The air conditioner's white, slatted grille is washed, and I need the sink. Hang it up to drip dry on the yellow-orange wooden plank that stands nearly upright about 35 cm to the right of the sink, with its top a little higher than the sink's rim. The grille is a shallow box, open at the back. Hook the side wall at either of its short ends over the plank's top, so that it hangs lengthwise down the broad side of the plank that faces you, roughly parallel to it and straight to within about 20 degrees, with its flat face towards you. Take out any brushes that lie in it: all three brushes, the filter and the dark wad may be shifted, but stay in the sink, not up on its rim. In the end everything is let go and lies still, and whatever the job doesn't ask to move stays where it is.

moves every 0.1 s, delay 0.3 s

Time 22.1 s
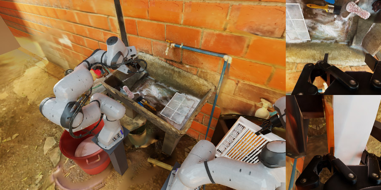C548 R687734379466594503435479427065e627650293 L483687486530586541418502557088e407647355

R501507510500504503490
R498506507500504503490
R498506507500503502490
R497506507499503502490
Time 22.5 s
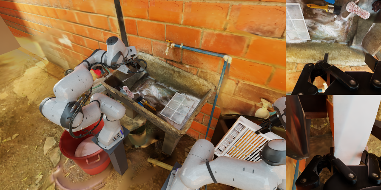C548 R691739383465594503435478427065e631654297 L483687486530586541418502557088e407647355

R497506507499503502490
R496506508499503502490
R496503507499503502490
R496500507500503501490
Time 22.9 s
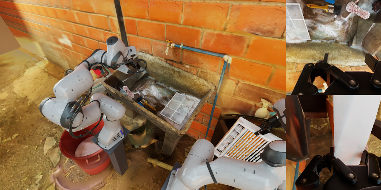C548 R691742382464593504435478427066e632656296 L483687486530586541418502557088e407647355

R496498507500503501490
R496497507500503501490
R496497507500503501490
R496497507500503501490
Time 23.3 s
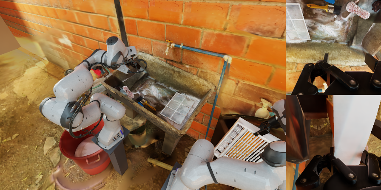C548 R691744383464593503435478427065e633657296 L483687486530586541418502557088e407647355

R495497506
R495497506
R496497504
R496497503
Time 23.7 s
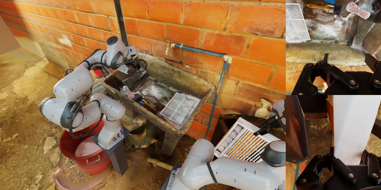C548 R691744383464593504434478428065e633657297 L483687486530586541418502557088e407647355

R497497501
R497497501
R497497500
R498497500
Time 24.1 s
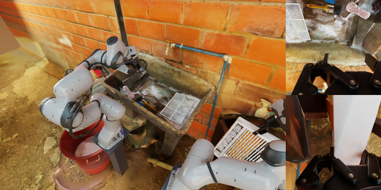C548 R691743384464593504433477429065e633657297 L483687486530586541418502557088e407647355

R498498499
R499498499
R499499498
R500499498
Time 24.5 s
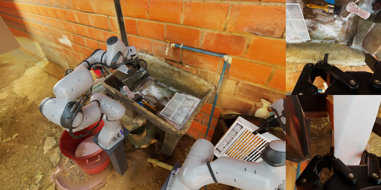C548 R690743385464593504433477429065e633657297 L483687486530586541418502557088e407647355

R500500498
R500500498
hold
hold
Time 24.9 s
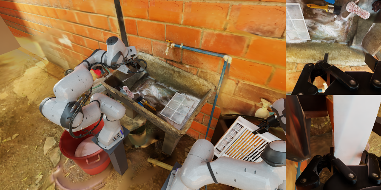C548 R690743385464593505433477429065e633657297 L483687486530586541418502557088e407647355

R499504498
R499507498
R499507498
R499509498
R500511498
R501510498
R502512498
R502514497
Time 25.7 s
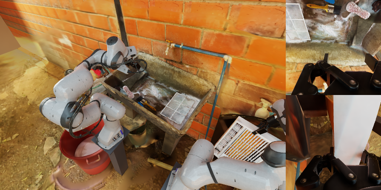C548 R689743385463593505433477429065e633657296 L483687486530586541418502557088e407647355

R502514497
R502517497
R502520497
R502520497
R502523497
R500500500500500500490
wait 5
R500501499500500500523
R500501499500500500523
R500501499499500500523
R500502499499500500517
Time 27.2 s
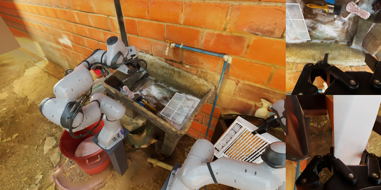C548 R689744385462592506434477429065e633658296 L483687486530586541418502557088e407647355

R501504499499500500509
R501505499
R501505499
R501505499
